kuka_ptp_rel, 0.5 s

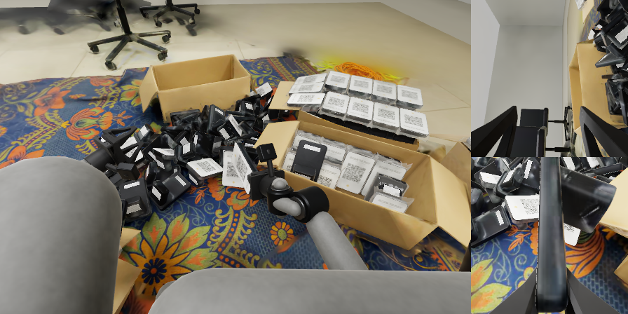R joints 18 15 -26 -126 11 47 6, 499 5 240, 73 39 -56, 38 -91 -14, 19. L joints -1 26 29 -77 -79 -68 18, 554 338 343, 81 -58 4, 3 -2 -100, 56. Torso joints 55. Base. Camera 64 61 779, 69 0 -72, 1 -100 2

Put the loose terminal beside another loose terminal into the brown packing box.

R: PTP_REL {A1 2.84, A2 -5.10, A3 5.25, A4 -6.13, A5 -2.91, A6 7.07, A7 -0.89}
R: GRIP(0.0)
L: PTP_REL {A1 -0.09, A2 0.06, A3 -0.11, A4 0.16, A5 -0.08, A6 -0.06, A7 0.11}
L: GRIP(56.3)
